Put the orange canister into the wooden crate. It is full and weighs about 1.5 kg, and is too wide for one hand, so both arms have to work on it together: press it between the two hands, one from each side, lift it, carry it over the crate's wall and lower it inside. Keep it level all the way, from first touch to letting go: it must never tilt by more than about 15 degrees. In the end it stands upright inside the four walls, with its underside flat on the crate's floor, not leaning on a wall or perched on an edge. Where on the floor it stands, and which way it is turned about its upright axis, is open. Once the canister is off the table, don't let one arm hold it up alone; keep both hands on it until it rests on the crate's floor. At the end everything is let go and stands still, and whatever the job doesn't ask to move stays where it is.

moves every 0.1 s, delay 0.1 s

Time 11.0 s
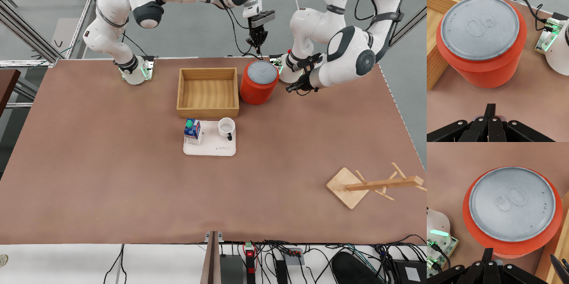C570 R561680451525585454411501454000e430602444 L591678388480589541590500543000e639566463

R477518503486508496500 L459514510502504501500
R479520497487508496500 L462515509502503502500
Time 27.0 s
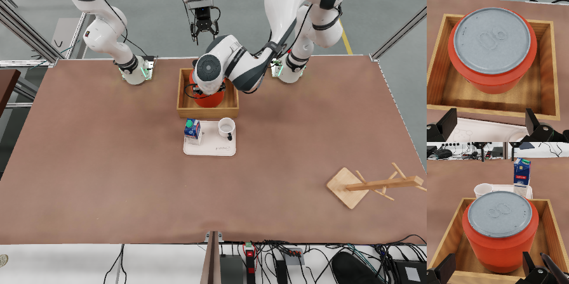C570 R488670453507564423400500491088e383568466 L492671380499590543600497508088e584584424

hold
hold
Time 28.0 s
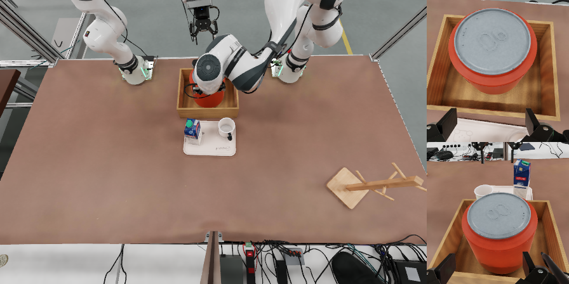C570 R487669453508563423400501490088e382567466 L492671380499590544600497507088e584584424

hold
hold
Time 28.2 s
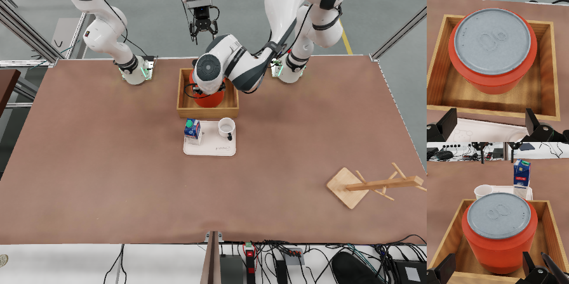C570 R487669453508563423400501490088e382567466 L492671380499590544600497507088e584584424

hold
hold
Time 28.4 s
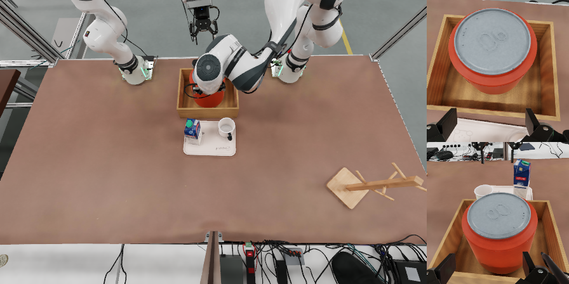C570 R487669453508563423400501490088e382567466 L492671380499590544600497507088e584584424

hold
hold
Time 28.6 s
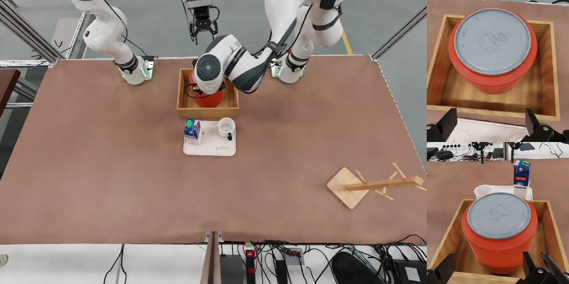C570 R487669453508563423400501490088e382567466 L492671380499590544600497507088e584584424

hold
hold
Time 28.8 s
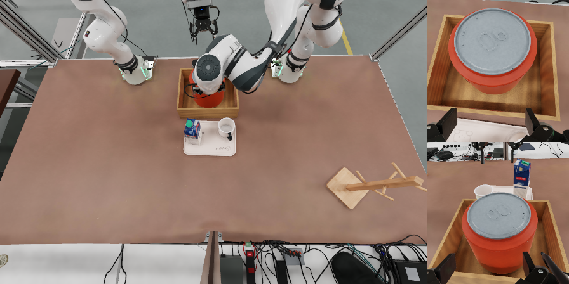C570 R487669453508563423400501490088e382567466 L492671380499590544600497507088e584584424

done
